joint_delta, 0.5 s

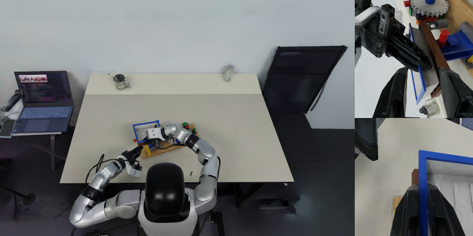R joints -86 -24 65 30 42 9 52, 310 117 162, -8 83 -55, 92 27 28, 7. L joints 18 70 21 -38 24 -19 -24, 252 130 184, 72 -60 -35, -17 34 -92, 30. Camera -180 -18 1068, 57 -2 -82, 0 -100 2

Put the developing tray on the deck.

R485502517492490528495493 L500500500500500500500501
